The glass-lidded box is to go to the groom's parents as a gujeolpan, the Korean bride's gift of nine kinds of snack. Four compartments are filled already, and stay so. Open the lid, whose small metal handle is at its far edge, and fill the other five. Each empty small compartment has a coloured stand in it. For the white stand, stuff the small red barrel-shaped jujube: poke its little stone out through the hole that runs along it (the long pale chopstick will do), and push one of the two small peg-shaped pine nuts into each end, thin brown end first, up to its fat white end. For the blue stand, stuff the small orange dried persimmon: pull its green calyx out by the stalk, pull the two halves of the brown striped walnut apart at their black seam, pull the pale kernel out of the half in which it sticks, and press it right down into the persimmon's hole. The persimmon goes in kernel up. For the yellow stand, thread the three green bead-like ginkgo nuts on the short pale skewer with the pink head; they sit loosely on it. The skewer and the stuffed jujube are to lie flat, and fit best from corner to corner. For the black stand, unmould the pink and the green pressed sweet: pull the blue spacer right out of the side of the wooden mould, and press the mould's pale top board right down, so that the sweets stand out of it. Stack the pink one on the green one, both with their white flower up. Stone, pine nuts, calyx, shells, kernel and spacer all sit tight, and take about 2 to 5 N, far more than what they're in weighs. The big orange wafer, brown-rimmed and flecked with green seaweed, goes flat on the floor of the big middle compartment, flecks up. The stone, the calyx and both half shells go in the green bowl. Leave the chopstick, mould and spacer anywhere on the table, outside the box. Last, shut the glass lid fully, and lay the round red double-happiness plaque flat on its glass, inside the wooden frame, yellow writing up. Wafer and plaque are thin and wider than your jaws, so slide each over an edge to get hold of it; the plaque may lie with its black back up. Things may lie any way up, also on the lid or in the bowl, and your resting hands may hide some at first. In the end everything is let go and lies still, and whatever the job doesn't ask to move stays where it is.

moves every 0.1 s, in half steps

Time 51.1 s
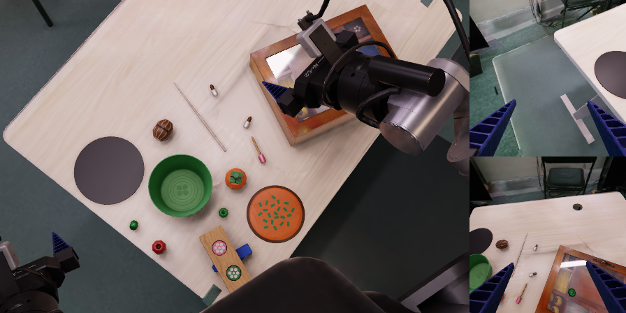C574 R519724355437559551565503576104e607695275 L408756281465560572591503542104e466718176

R509522503494502494460
R519542506488504485460
R537574508479506474460
R548594507473508468460
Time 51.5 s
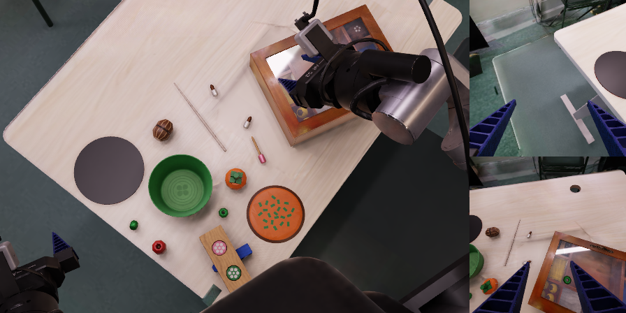C574 R524735355447572546568503573052e606694281 L408756281465560572591503542104e466718176

R558602504468510462471
R559600500464508461487
R547578499473506468500
R537556497478504476500
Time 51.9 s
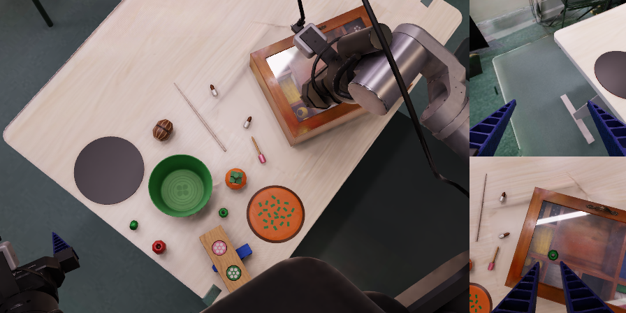C574 R535753355469590530572501569031e600692290 L408756281465560572591503542104e466718176

R520528498489502488500
R506508502
hold
hold
R496510505
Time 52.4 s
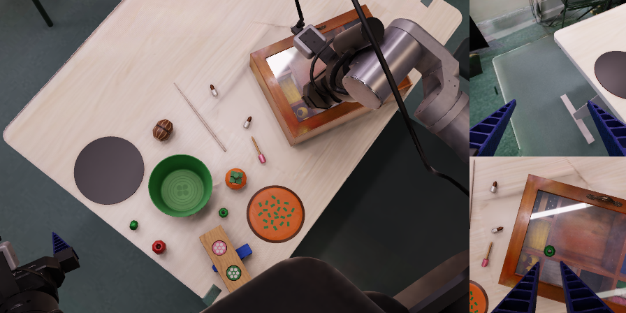C574 R536756355473592528572501569031e598691292 L408756281465560572591503542104e466718176

R493518508501500498500
R491520508
R494514506501500498500
R496512505
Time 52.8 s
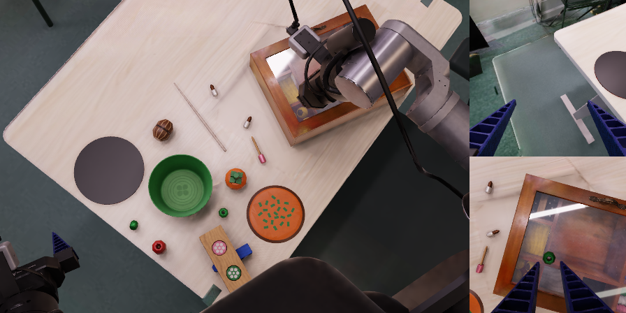C574 R535759357474592528572500569031e596692292 L408756281465560572591503542104e466718176

R497512503
R497512503
R497512503
R497512503
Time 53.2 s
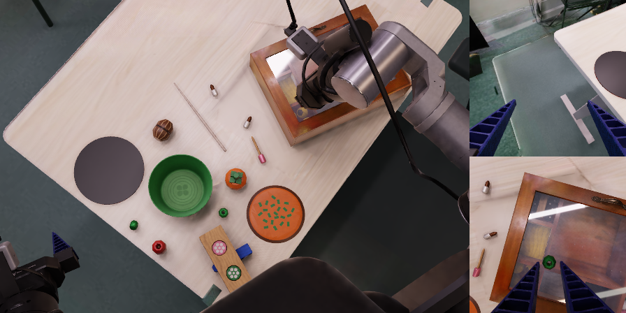C574 R534761357474592528573500569031e595693292 L408756281465560572591503542104e466718176

R497508503
R497504501500500500470
R500500500500500500469
R500502500501500498482
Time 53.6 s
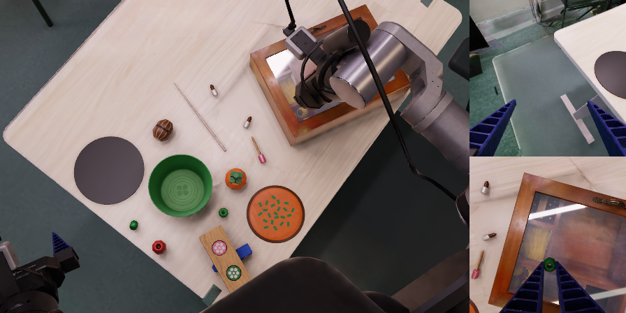C574 R534762358474592528573499569019e594694293 L408756281465560572591503542104e466718176

R500502500501500498483
R501500498500500500483
hold
hold
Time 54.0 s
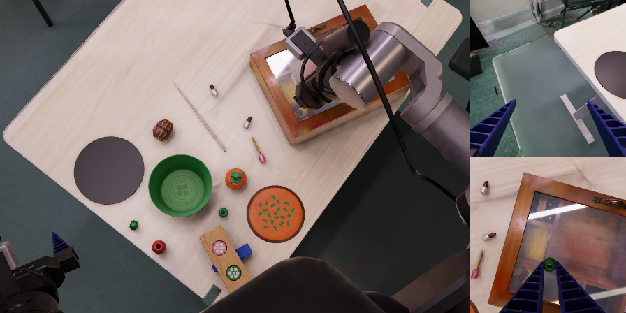C574 R534762358474592529573499569019e594693293 L408756281465560572591503542104e466718176

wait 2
R501476498
R499452496
R473434479500488500490
R447432457498476499490
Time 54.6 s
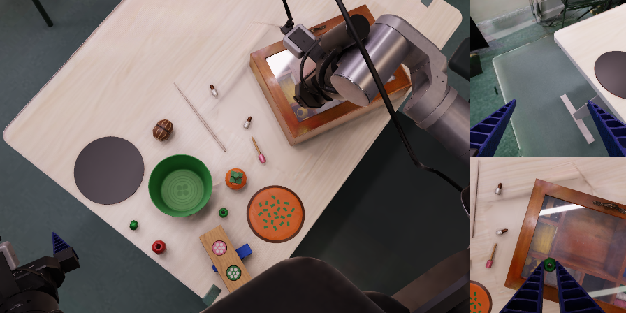C574 R531753353474593525569500572019e595691295 L408756281465560572591503542104e466718176

R423440434496466499490
R411450420496460499490
R404464407496456499490
R405472403496456499490
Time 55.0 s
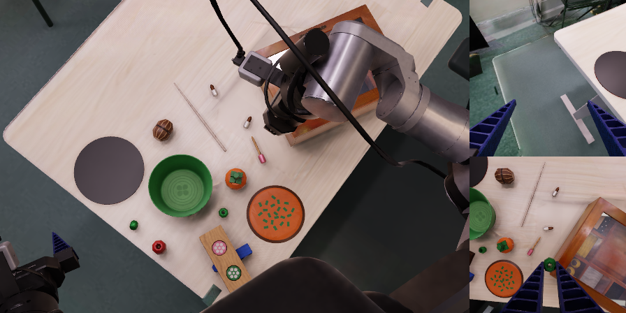C574 R514744336470594514547502588019e588690299 L408756281465560572591503542104e466718176

R407486398497454501490e458494526
R410494397497454501490e456492524
R419512393500454500490
R419520393499454502490
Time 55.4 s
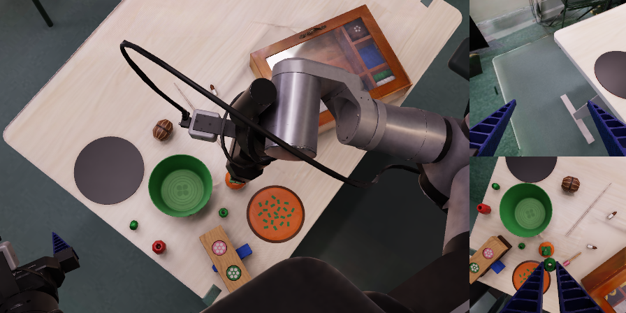C574 R499744318467594504520503598019e580691303 L408756281465560572591503542104e466718176

R426534391499454504490
R430542393501454504490e451520494
R441556392503454505490e456522487
R446562396503456503490
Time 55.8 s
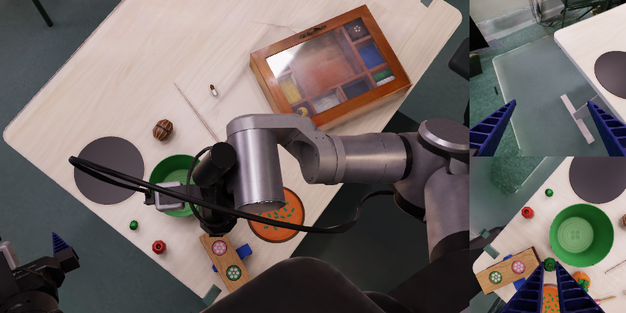C574 R483755293465593492483502598019e569697300 L408756281465560572591503542104e466718176

R455574401503460503490
R461580409503462505490
R479578436501474503490
R489570463500486500490
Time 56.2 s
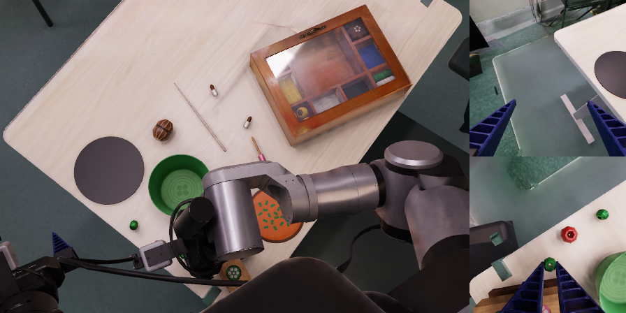C574 R476770277465592485461500592019e563703294 L408756281465560572591503542104e466718176

R496552488
R499538496
R501520503502500501514
R502508501500500500510
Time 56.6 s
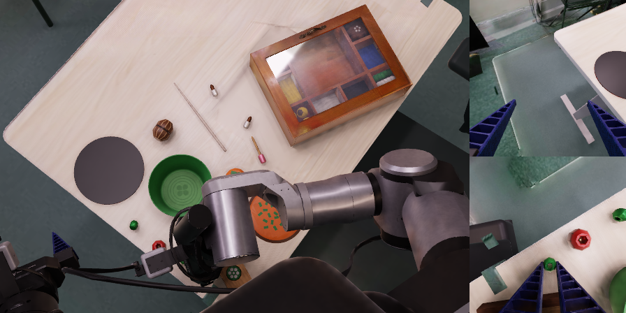C574 R476776276465592485459500591024e562704292 L408756281465560572591503542104e466718176

R501502503500500500508
hold
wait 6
R505476504
R508450507501502498500
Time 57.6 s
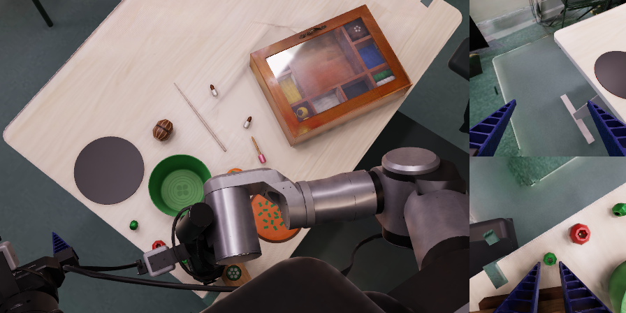C574 R478774276466593485460500592028e563703293 L408756281465560572591503542104e466718176

R506430540500518500500
R511428575501536498500
R519432607499550496500
R520434618499558497500
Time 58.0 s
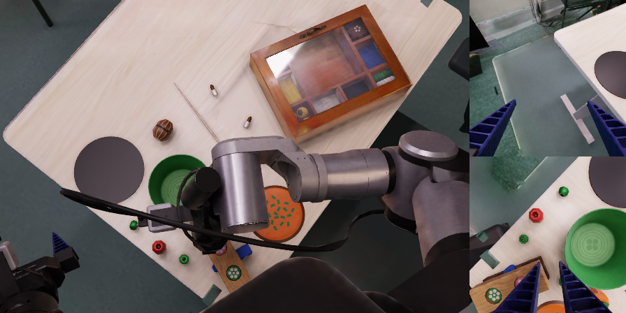C574 R482761293467594494488502599028e566699298 L408756281465560572591503542104e466718176

R527440629499564497500
R531444628497564497500
R536448628497566497500
R538450626498568499500
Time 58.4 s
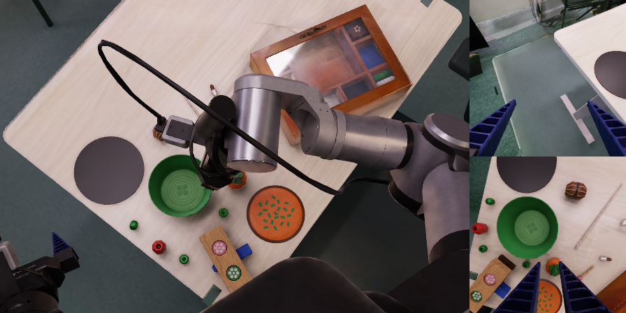C574 R490751319470595507535504593028e569693303 L408756281465560572591503542104e466718176

R541454619497568501500
R544456616497570501500e512462527
R546462610497568503500e514460528
R546466608496566505500
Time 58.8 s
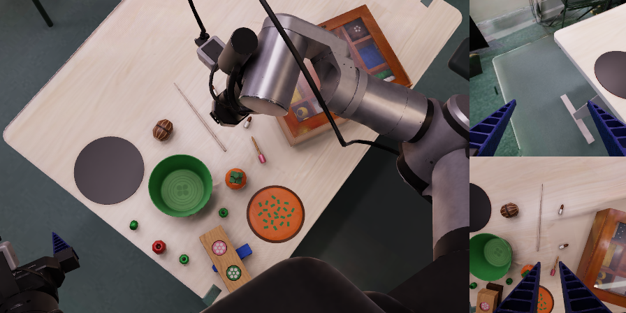C574 R500744343476595518576506564028e572687307 L408756281465560572591503542104e466718176

R548472598496568507500
R549476594496570507500
R551482587496568507500
R551486582495568509500e506474515
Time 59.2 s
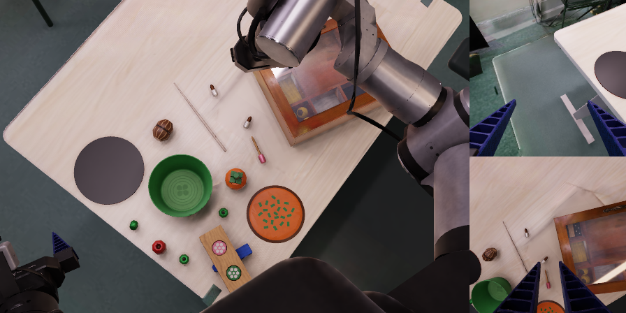C574 R512740361483595525597512519028e572684309 L408756281465560572591503542104e466718176

R551494574497568509500e506476513
R553500570497568509500
R550508561494566511500
R546512557494568513500
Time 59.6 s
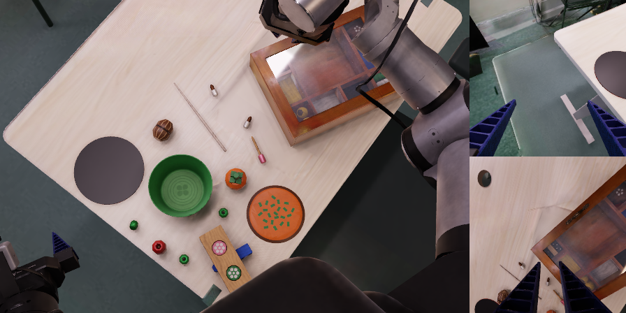C574 R523741375491595528593518469028e573681311 L408756281465560572591503542104e466718176

R543520548493568515500
R542526544495566515500
R541536535495566515500
R539546528492566516500
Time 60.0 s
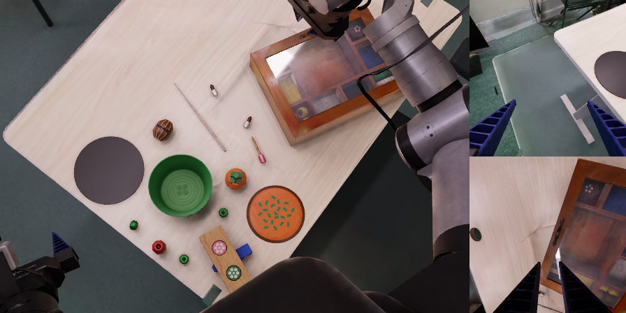C574 R533747384495596528565525428028e571682311 L408756281465560572591503542104e466718176

R530546518493556515500
R523542514494546513500
R508524507497524508500
R499506502499508502500
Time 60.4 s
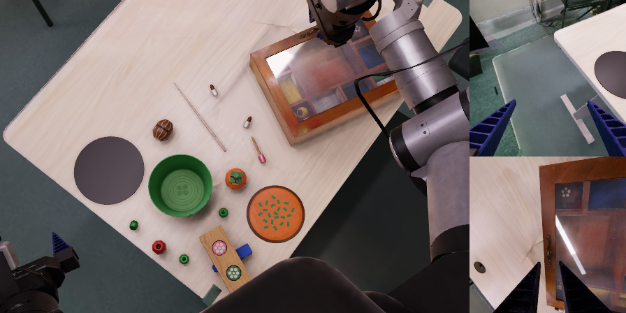C574 R538755386496597526542525413028e570683310 L408756281465560572591503542104e466718176

R491496501
R491496501
R491496501
R491498501
R494498500
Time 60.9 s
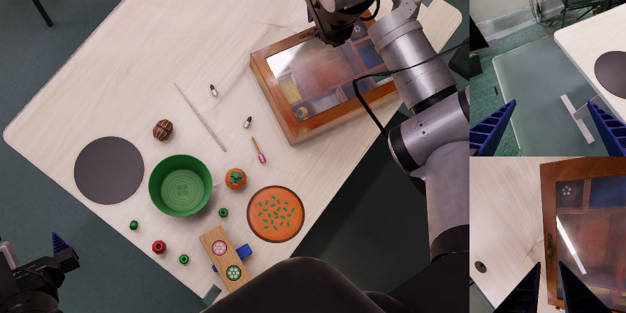C574 R538754386496597526542525413028e570683310 L408756281465560572591503542104e466718176

hold
hold
hold
hold
R499510502
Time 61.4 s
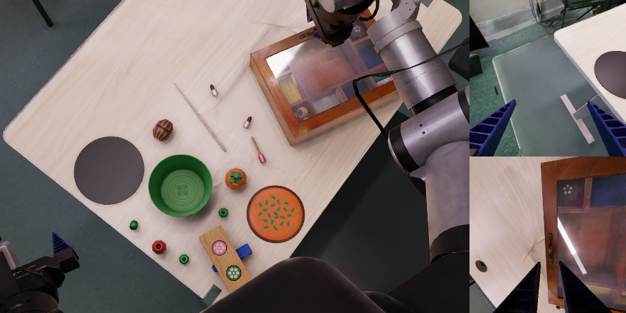C574 R537754386496596526542525413028e570683310 L408756281465560572591503542104e466718176

R499518504
R499520504
R499514504
R499510502
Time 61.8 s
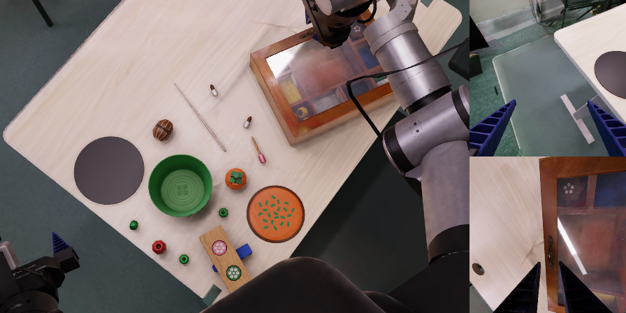C574 R537758386496596526542525413028e568683310 L408756281465560572591503542104e466718176

R499510504
R499512504
R499512504
R499510502
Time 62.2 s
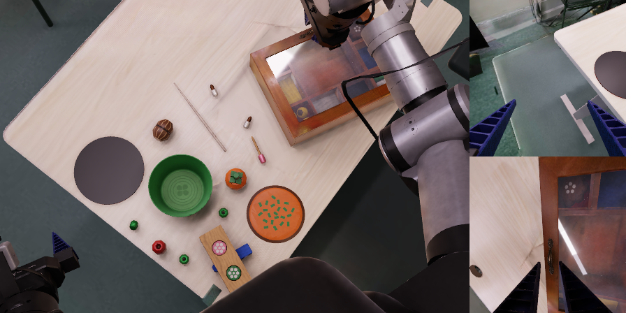C574 R537760387496596526542525413028e566683310 L408756281465560572591503542104e466718176

R499506502502498501495
R499502502502498501495
R500500500500500500495
R499498502500500500495
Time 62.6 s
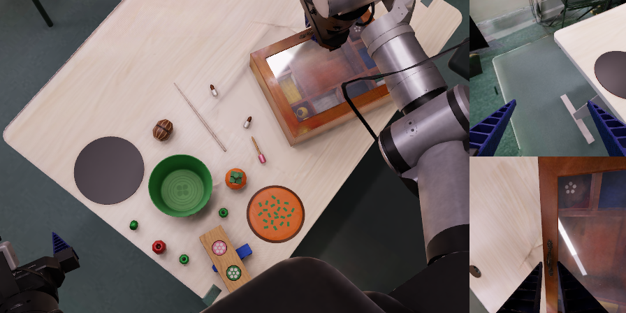C574 R537761387496596526542526413022e566683310 L408756281465560572591503542104e466718176

R499498502500500500495
R499498504502500501495
R497498503502500501495
R499498502500500500495
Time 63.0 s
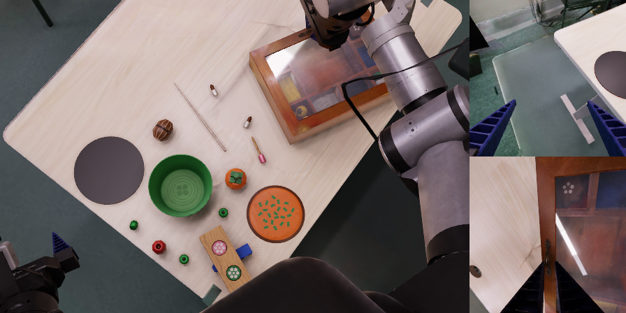C574 R537761387496596527542526413017e566683310 L408756281465560572591503542104e466718176

R499498502500500500495
R501500498500500500495
R501502496500500500495
R503502499500500500495
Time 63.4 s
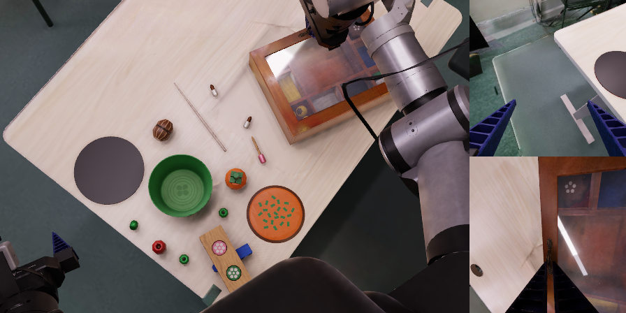C574 R536760388495596527543527414009e567683310 L408756281465560572591503542104e466718176

R503502499498500499495
R503502497498500499495
R503502497500500500495
R503502499500500500495
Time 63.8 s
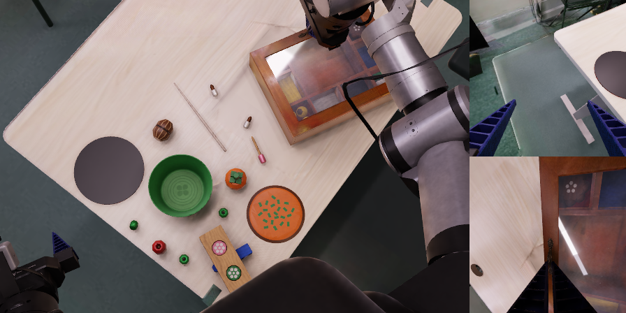C574 R536760387495596527543527414008e567683310 L408756281465560572591503542104e466718176

R503502499498500499508
hold
hold
hold
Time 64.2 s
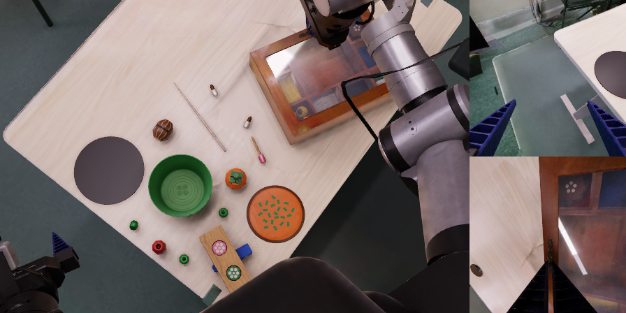C574 R537760387495596527542526413008e567683310 L408756281465560572591503542104e466718176

hold
R503486497505500504500
R502472494510498509500
R499456496514496515500
R494450498517496518500
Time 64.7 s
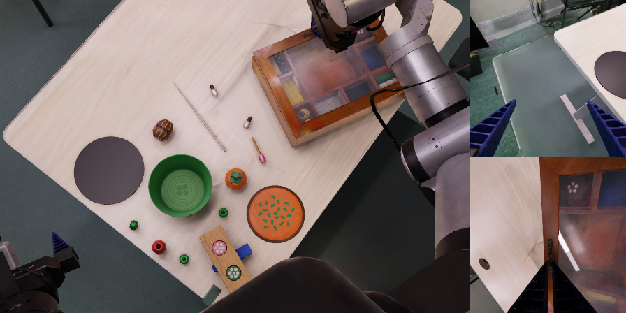C574 R538756386489594532541534415008e576687306 L408756281465560572591503542104e466718176

R495448496517496518500
R498448493517496520500
R499446491517494520500
R500446487517494518500
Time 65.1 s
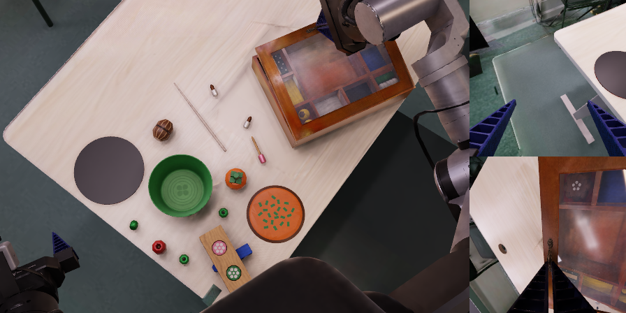C574 R539747383477588541539547421007e588691299 L408756281465560572591503542104e466718176

R501448485517494518500
R503450484517496518500
R504452482517494518500
R504452480518494516500
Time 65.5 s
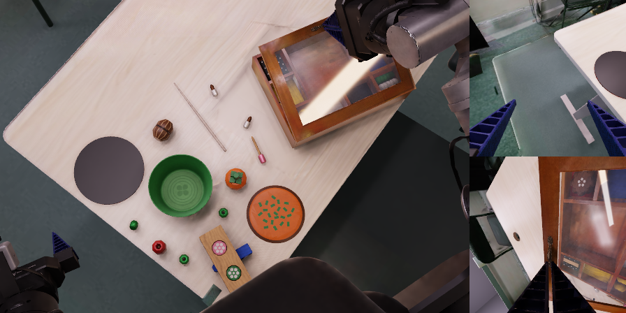C574 R541739379466580549536560428006e598694289 L408756281465560572591503542104e466718176

R506454477518494516500
R506454475519494519500
R511458474517494518500
R511460474518494516500
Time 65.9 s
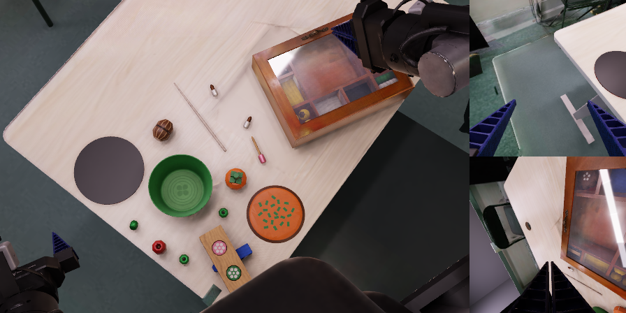C574 R543732373455569556531571437006e604696278 L408756281465560572591503542104e466718176

R511460472518494516500
R512464470518494516500
R514464471520494515500
R514466469520494517500
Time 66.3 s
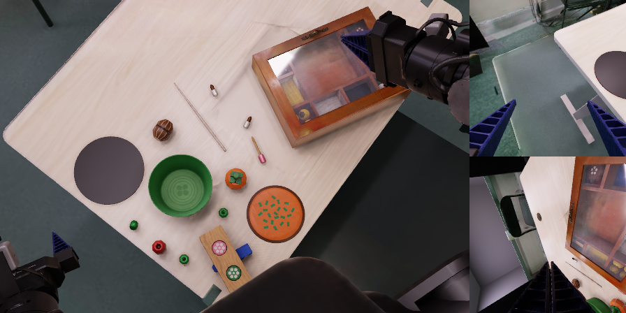C574 R546726367445557561526581448006e608699265 L408756281465560572591503542104e466718176

R515470467523492518500
R518474466525494519500
R520476465525494519500
R520476466526494517500
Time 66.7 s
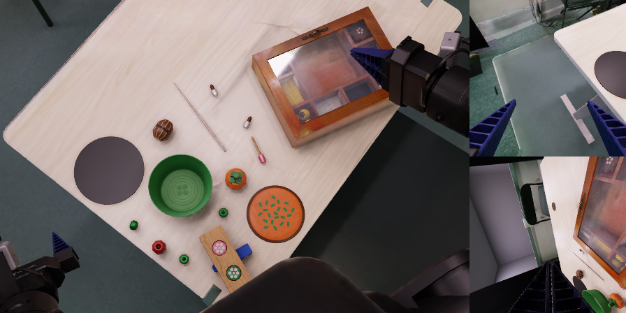C574 R549722358435538565519592465006e606703251 L408756281465560572591503542104e466718176

R523482468526494517500
R524486466525494519500
R524488466525494519500
R524490466526494517500
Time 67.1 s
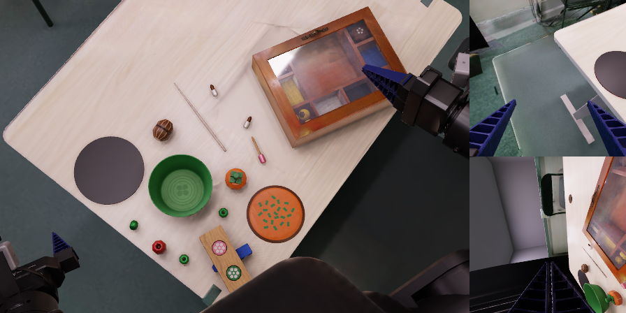C574 R553720350427518566510598484006e600707242 L408756281465560572591503542104e466718176

R524490466528494518500
R523492468528494518500
R523496468527494515500e491506497
R523498468527494515500e499502504
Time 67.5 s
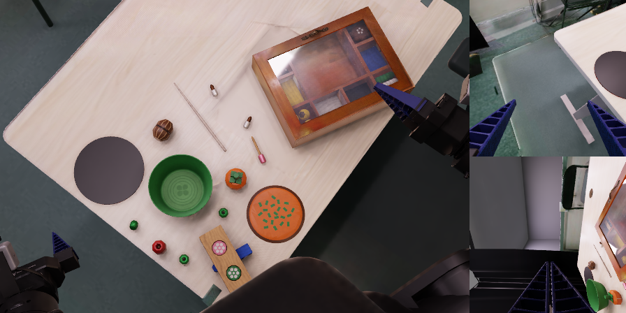C574 R557719342422496563499600505006e595709240 L408756281465560572591503542104e466718176

R523506463527492515500
R522504465527492515500
R523502470522496511514
R523502470518496508513
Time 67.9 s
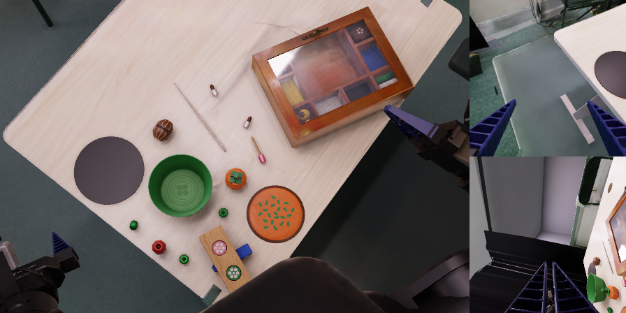C574 R561721333419480556491597522014e595710242 L408756281465560572591503542104e466718176

R525500464503498503524
R528498461489502496517e527476450
R529510451484502491510e532468435
R525526445480500489500
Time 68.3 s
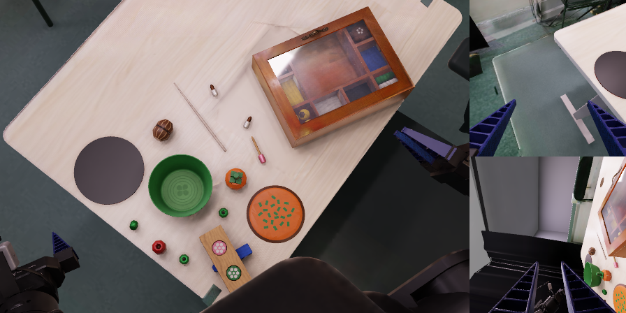C574 R566723323419487557494599514034e599706235 L408756281465560572591503542104e466718176

R515516467487502494500
R514524471487502494500
R518538466484500492500
R514530475487502494500e519478481
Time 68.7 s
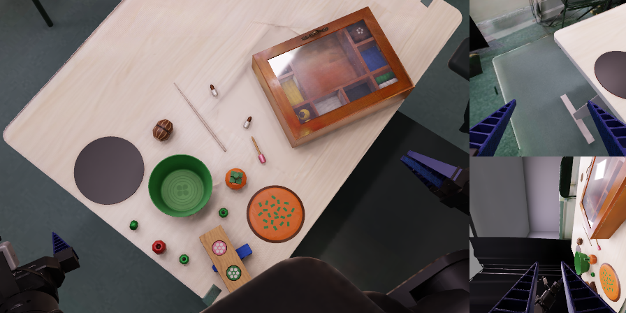C574 R570730316419498558499600503034e601703228 L408756281465560572591503542104e466718176

R513534479487502494500e520478485
R514548471484500492500
R511536480487500494500
R509538486489502494500
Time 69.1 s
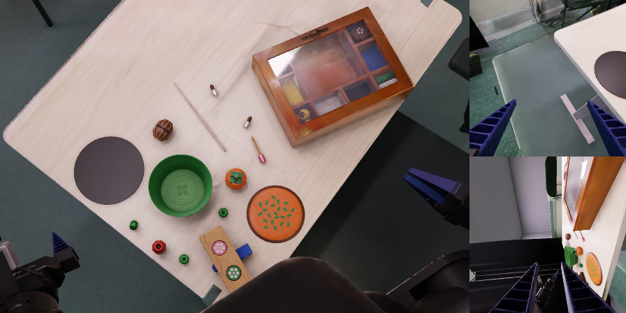C574 R572738311419508558504600493034e603699226 L408756281465560572591503542104e466718176

R509554484485502493500
R508542488489502494500
R508542494489502494500e514492509
R508558494485502493500e514494515
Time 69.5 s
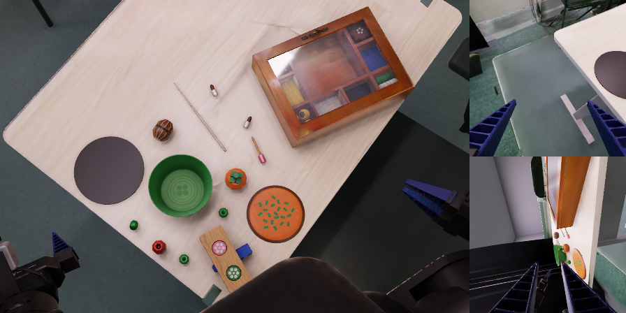C574 R574749307420517557509598483034e605699226 L408756281465560572591503542104e466718176

R504544495489500496500
R499534502493500496500
R501536504493500496500
R500538506493502496500
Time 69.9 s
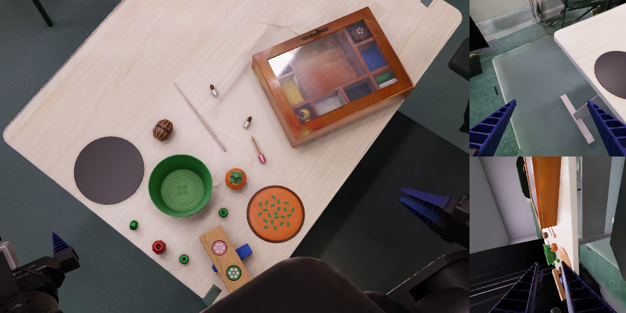C574 R575757306420524555512596475034e605699229 L408756281465560572591503542104e466718176

R499534508495502496500
R497532508496500499500
R499532510496500499500
R513514500
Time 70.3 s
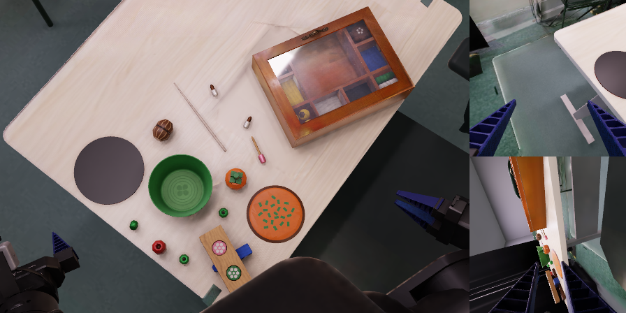C574 R575764306421528554514595472034e605700232 L408756281465560572591503542104e466718176

R524496491
R529490489
R523490493
R520492498
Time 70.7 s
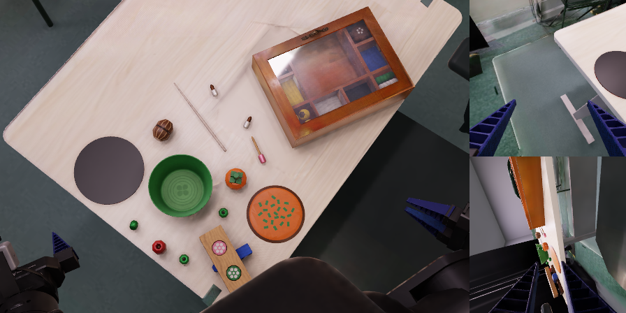C574 R579763302421528554514595471034e607699232 L408756281465560572591503542104e466718176

R516492501
R513492500
R510492501
R512494502
